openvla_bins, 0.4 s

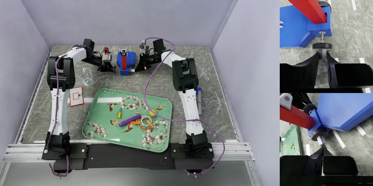R -22 -149 1078, -89 15 43, 39 -22 89, 0. L -176 -152 1082, 86 24 46, -6 93 -37, 18. Camera 878, 1 -53 -85

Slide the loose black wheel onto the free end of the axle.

128 128 128 128 128 128 0 132 127 127 128 128 128 9
